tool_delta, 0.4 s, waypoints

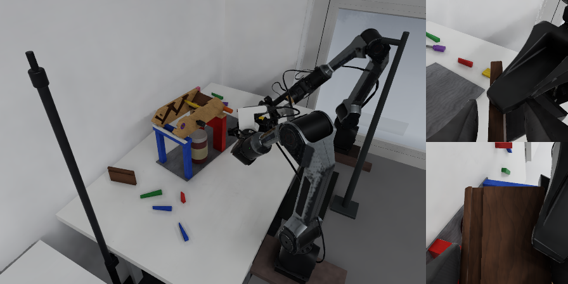R 153 619 870, -81 40 -44, -33 -92 -23, 63. L 135 597 846, 20 23 95, 96 -24 -15, 32. Camera 775, 0 63 78, 100 0 0

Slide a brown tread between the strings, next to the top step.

R522516501493509493459 L488504505499496500468
